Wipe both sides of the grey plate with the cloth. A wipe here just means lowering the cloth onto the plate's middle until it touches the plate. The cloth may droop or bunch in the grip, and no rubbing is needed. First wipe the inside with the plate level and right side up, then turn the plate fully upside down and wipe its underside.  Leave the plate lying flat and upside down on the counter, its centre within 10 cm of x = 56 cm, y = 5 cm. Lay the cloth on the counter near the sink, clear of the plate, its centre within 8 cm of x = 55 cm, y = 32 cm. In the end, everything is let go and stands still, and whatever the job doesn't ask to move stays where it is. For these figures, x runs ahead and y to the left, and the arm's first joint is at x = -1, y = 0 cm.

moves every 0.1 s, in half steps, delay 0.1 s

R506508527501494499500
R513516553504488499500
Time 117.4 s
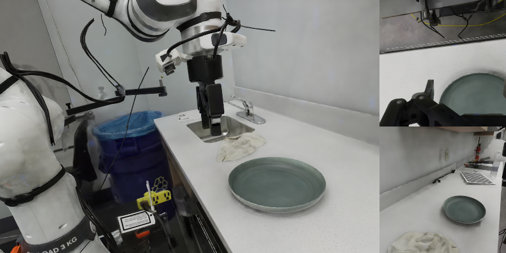C518 R507550368495598483483515597088e405443338

R519524580506482497500
R522530596507480499500
R525530602509478498500
R523522579508484500500
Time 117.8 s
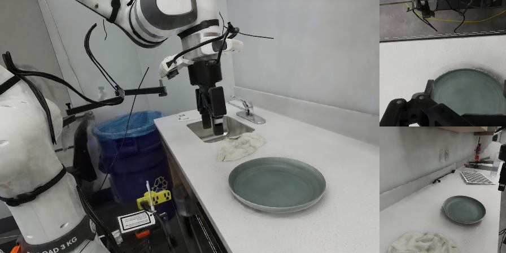C518 R509553379499599485474514596088e409442339

R524520580508484500500
R526520585508482500500
R528522596508478500500
R522518580507482502500
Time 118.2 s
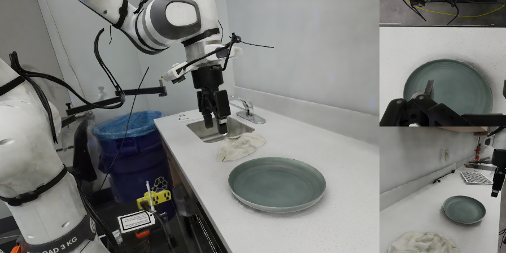C518 R511557389501599488467512594088e416441342

R524520583507482502500
R527522586508480500500
R529524598510478499500
R523520579508482500500
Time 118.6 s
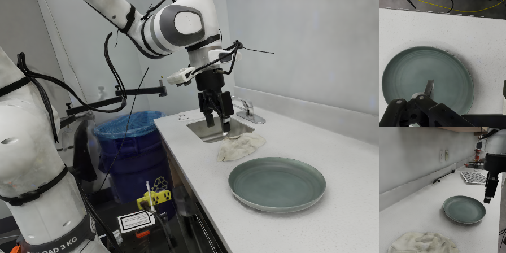C518 R514560401504600491459510591088e423441345

R523522582507482502500
R526522585508480500500
R529524598508476500500
R524520580507480502500
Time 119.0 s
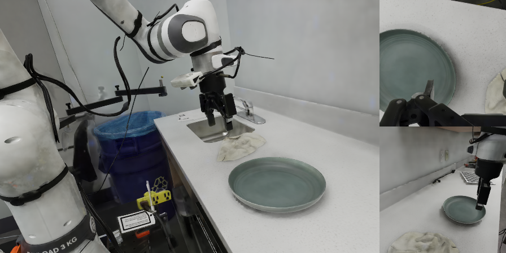C518 R516563412505600495452507587088e430441349

R526522582506480500500
R529524585507480499500
R531526594509476498500
R528520575506480497500
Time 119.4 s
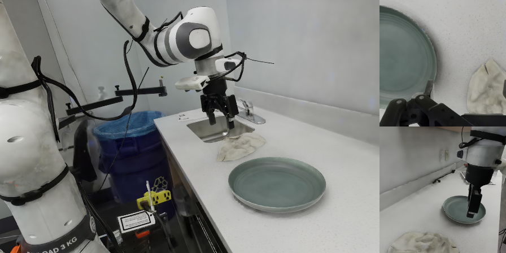C518 R518567424506600499444504583088e438443354

R530522578504480499500
R531524582504478496500
R534526594506476497500
R527522578504480499500
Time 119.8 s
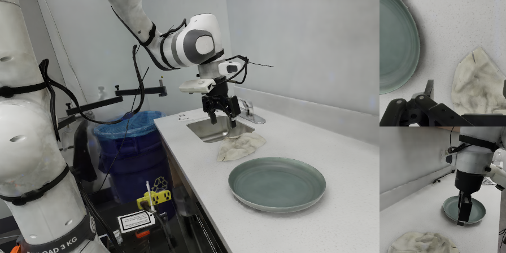C518 R521570434507600502437503578088e445445358

R530524581504480499500
R533524584506478497500
R534524588506478495500
R529524579504480496500
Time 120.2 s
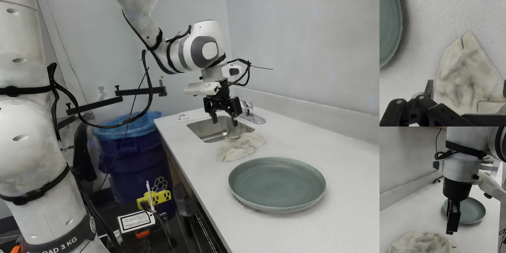C518 R524573445508600506431501572088e451449363

R525522569504482496500
R524518559504484499500
R523514552503484497500
R522510545503486497500
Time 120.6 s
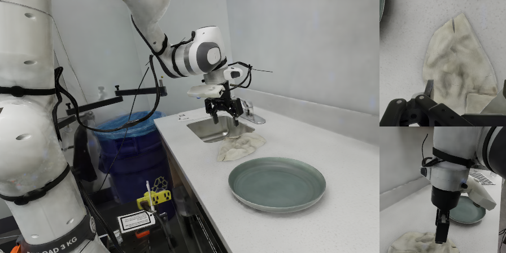C518 R525576453508599508426500568088e457452367

R519508539503488497500
R515506532501490499500
R514506528501492499500
R516504526501492499500
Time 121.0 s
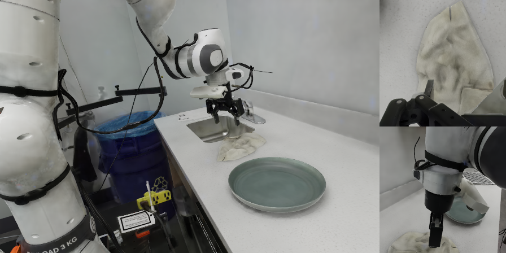C518 R527577457508599510424500565088e459454369

R514504528501492499500
R514506528500490497500
R512504522500492497500
R509504516500492497500
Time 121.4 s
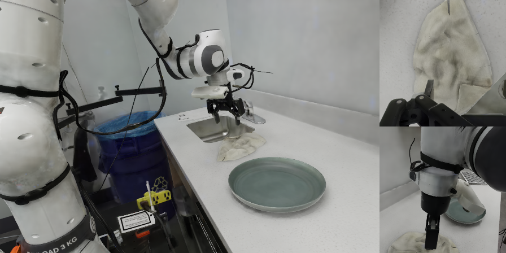C518 R527578460508599510423500564088e460455370

R509502510
R510500508
R510498508
R510498508
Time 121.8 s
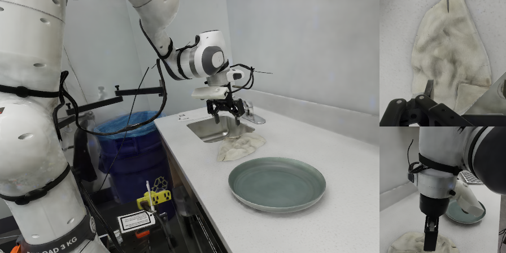C518 R527578461508599510422500563088e461456370

R510500508
R507500505
R503502503
hold
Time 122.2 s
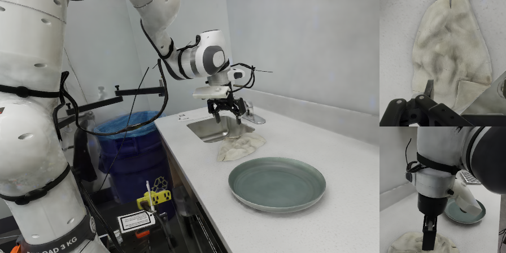C518 R529578462509599511421500562088e462456371

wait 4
R501512516
R503526533500498500500
R504554543501496501500
R505576547
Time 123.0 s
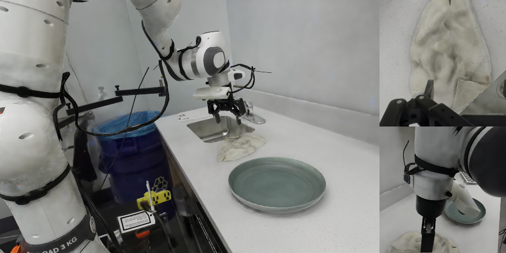C518 R528580464509599511420501560088e464459372

R507568534
R509570522
R511564512
R511556506
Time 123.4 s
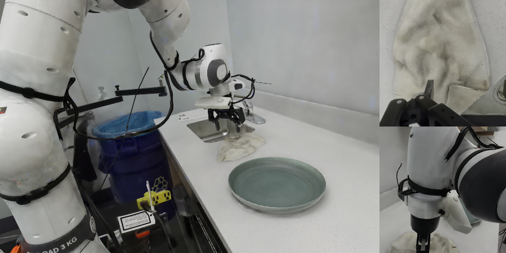C518 R528591468507599512418499558088e468464376

R508544503
R507538502
R507530502
R507526499
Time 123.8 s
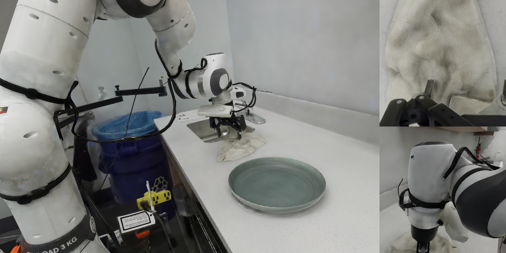C518 R528597469507599512418499558088e471468379

R507524499
R507522499
R506522500
R504524499
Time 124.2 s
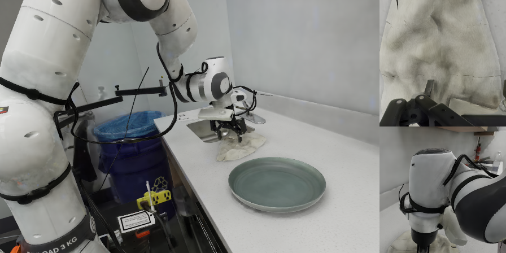C518 R529600469507599512418499558088e472469379

R503526497
R503526497
R503524497
R502522496
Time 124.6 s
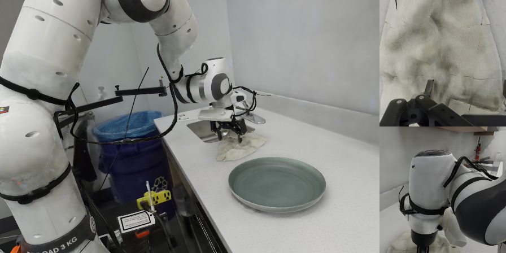C518 R529600469508599512418499558088e472469380

R502522496
R502522496
R502522496
R502522496
R502522496
R503522494497506500460
R503522494497506500460
R502522496497506500460
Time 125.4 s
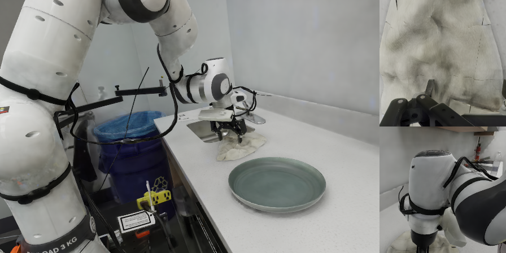C518 R530600470508599512418500558077e472469380

R495526491499506501460
R489530491497506503460
R483534491496504504460
R479536489496504504460
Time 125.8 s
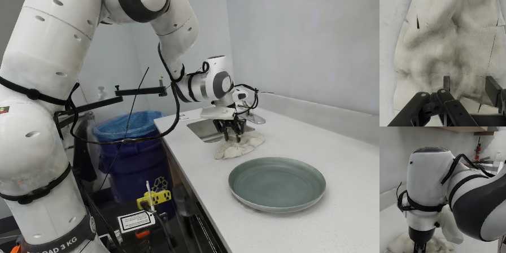C518 R532598470510599513419500558042e472469380

R478538488496504504460
R478544482494506505468
R483544478494506505478
R490534477496506504486
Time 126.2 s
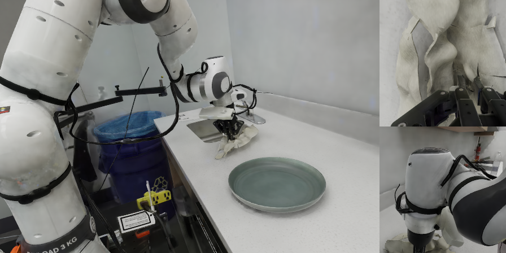C518 R530600471509599513418500558014e472470381

R492524480496506504487
R492524480497506503487
R492522480497504503490
R491522481497504503490
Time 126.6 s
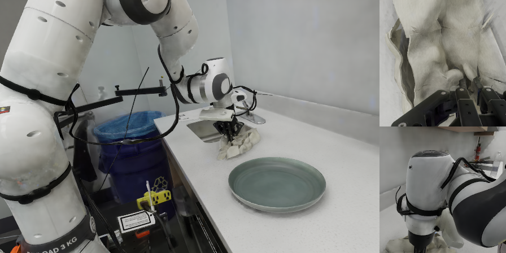C518 R530600471509599513419500558014e472470381

R492522480497504503490
R492522480497504503490
R492522480497504503490
R491522481497504503490
R491522481497504503490
R491522481497504503490
R492522480497504503490
R491522481497504503490
R492522480497504503490
R491522481497504503490
R492494480497508503490
R492466480497510503490
R492420480497516500490
R492376480497518500490
R490336480497522500490
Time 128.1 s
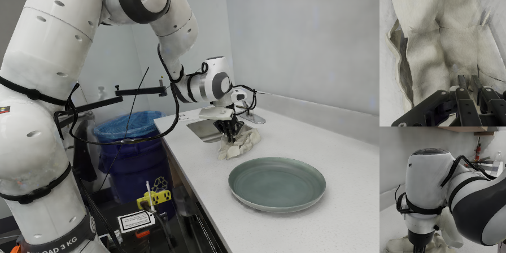C518 R531596471510599513421500561013e470468380

R484358479499518501490
R478352479499518501490
R477360469499518501490
R479360462498520504490
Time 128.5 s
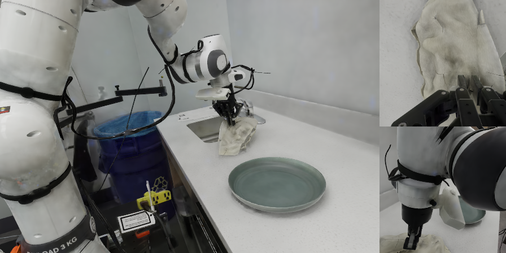C518 R532577471513598512426501567013e464460375

R484368441500522503490
R487378423500524503490
R490406403500526500490
R488430389499524501490
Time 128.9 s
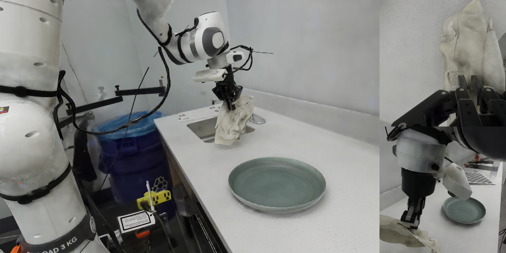C518 R534560466515598512432501573013e457454369

R487452396499522501490
R485468392500520503490
R488476389501520501490
R491480386503520500490
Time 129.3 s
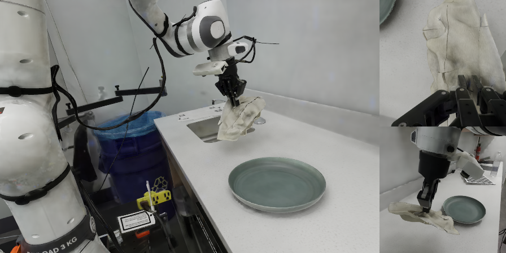C518 R536557452515598510439502579013e452449363

R490480412503516500490
R492478410504514499490
R493478409506514497490
R498480399504516496490
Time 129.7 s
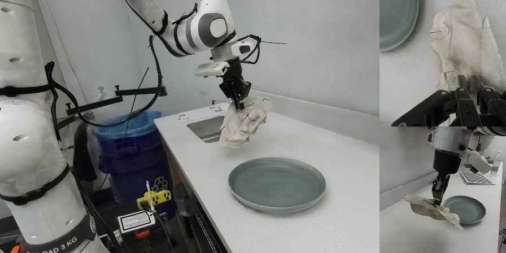C518 R538557440516598509445502584013e448446359

R494480416504512496490
R494478413504510496490
R493478412506512497490
R496480401506514497490
